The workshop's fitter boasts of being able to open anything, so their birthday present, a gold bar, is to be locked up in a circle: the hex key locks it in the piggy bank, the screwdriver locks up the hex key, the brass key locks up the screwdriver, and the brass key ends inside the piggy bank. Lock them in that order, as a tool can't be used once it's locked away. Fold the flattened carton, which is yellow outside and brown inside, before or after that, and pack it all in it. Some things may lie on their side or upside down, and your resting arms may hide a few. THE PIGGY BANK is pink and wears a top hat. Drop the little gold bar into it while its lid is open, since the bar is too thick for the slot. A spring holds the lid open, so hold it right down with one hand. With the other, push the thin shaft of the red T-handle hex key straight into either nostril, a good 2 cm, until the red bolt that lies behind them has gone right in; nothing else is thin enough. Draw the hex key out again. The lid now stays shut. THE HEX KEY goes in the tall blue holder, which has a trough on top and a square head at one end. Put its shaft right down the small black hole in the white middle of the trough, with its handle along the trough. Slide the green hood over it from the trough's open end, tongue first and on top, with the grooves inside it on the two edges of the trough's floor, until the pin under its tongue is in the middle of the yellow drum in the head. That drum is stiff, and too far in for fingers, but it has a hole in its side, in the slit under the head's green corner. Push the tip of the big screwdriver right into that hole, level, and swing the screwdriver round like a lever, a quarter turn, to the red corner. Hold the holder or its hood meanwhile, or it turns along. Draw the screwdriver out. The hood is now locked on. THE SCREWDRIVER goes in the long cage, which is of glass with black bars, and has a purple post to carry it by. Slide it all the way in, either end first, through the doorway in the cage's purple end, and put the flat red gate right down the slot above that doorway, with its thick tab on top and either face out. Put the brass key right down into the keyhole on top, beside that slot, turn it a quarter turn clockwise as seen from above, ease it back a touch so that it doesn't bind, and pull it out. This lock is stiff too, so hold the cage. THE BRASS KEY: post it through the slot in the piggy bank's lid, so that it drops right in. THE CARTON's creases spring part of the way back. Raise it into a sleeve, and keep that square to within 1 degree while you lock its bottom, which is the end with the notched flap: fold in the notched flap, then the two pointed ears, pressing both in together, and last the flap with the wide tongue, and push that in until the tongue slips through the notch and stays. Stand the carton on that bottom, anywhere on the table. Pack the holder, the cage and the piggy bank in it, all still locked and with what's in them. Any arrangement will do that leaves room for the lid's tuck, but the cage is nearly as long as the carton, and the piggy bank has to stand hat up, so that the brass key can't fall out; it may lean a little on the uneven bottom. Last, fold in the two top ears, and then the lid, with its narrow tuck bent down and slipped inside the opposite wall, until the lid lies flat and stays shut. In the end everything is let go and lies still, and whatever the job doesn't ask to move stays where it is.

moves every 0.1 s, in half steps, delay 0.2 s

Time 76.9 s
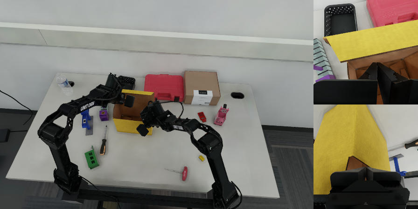C557 R485740381442569543441501419000 L457722404522582553594497465000

R502508498 L508504548
R502506500 L506498546
R502506498 L505496544
R500504498 L503498544
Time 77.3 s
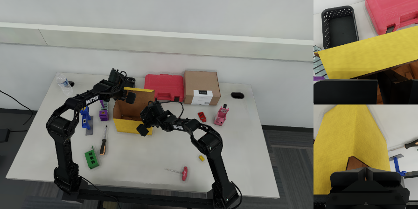C557 R485740381442569543441501419000 L459722413522583552593499463000

R502504498 L502502526
R502506500 L504504522
R502506498 L502506524
R502506498 L504506528
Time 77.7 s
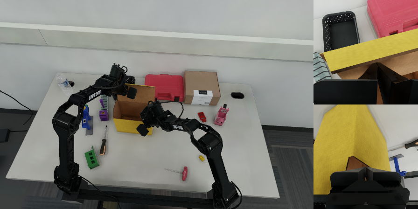C557 R485740381442569543441501419000 L459723418522583551593498464000

R502506498 L501504516
R502506498 L501504512
L501506512
R500504498 L503508512
